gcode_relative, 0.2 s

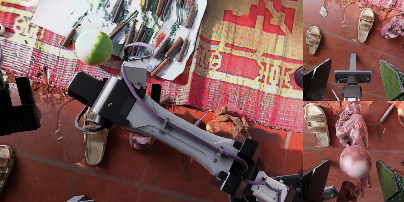R 261 49 376, 22 -14 -97, -27 -96 8, 86. L 273 288 508, 39 0 -92, -1 -100 0, 86. Camera 179 11 1090, 15 -2 -99, -12 -99 0

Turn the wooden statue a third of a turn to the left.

T1 G91 G1 X0.2 Y-1.0 Z-4.2 A-0.1 B0.2 C-0.2 S87.0
T2 G91 G1 X0.0 Y0.0 Z0.0 A0.0 B0.0 C0.0 S87.0
